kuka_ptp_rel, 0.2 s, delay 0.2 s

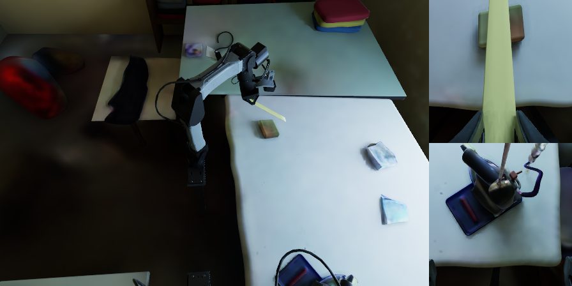R joints -12 77 99 -84 -7 -11, 274 -306 319, 49 2 -87, 2 -100 -1, 98. L joints 39 86 90 -80 11 38, 252 437 233, 31 1 -95, 0 -100 -1, 25. Camera 55 -208 967, 3 52 -85, 100 -6 0

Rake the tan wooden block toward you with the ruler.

L: PTP_REL {A1 -4.18, A2 -3.87, A3 -8.68, A4 9.50, A5 0.46, A6 -5.19}
L: GRIP(0.0)
